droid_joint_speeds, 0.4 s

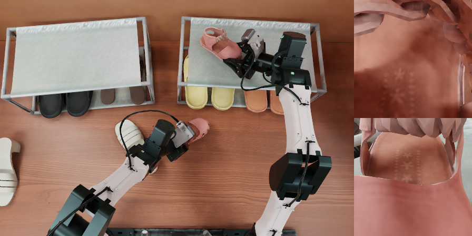R joints -4 129 118 -31 -53 -34, 578 -166 237, 52 76 -40, 82 -57 -3, 64. L joints -33 102 52 -2 14 18, 336 -10 52, 36 -53 -77, -82 -58 1, 56. Camera 152 6 969, 28 0 -96, 1 -100 0

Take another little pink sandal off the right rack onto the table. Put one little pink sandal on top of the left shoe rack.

[0.00, -0.01, -0.01, 0.00, 0.01, 0.00, 0.49, 0.00, 0.01, 0.00, 0.00, -0.01, -0.01, 0.57]
